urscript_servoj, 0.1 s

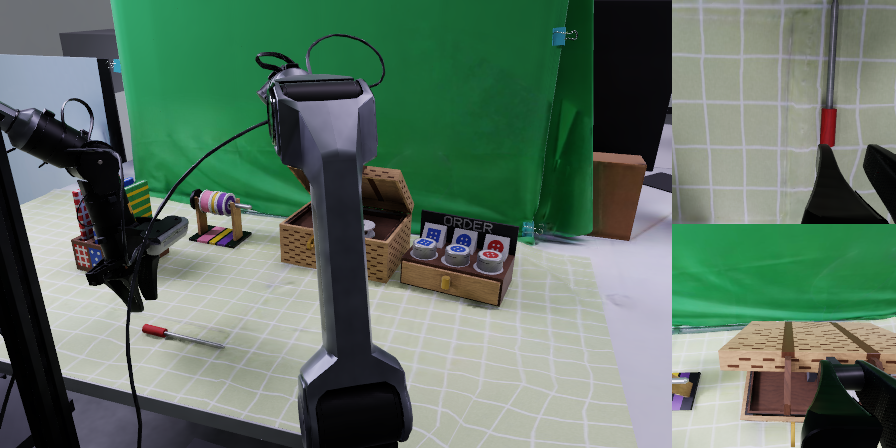R joints 33 111 -97 -43 43 59, 503 -100 230, 79 -5 -62, -7 -100 0, 20. L joints -37 89 -46 -12 45 59, 197 104 65, 1 -21 -98, -100 -3 0, 28. Camera -370 -413 490, 87 31 -39, 34 -94 0
servoj([0.5828, 1.9302, -1.6935, -0.7508, 0.7533, 1.0215]) # right
rq_move(204) # right
servoj([-0.6544, 1.5516, -0.8004, -0.2143, 0.7857, 1.0325]) # left
rq_move(183) # left

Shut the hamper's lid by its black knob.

servoj([0.6046, 1.8935, -1.6087, -0.6875, 0.7746, 1.0151]) # right
rq_move(220) # right
servoj([-0.6599, 1.5549, -0.8010, -0.2051, 0.7841, 1.0210]) # left
rq_move(181) # left
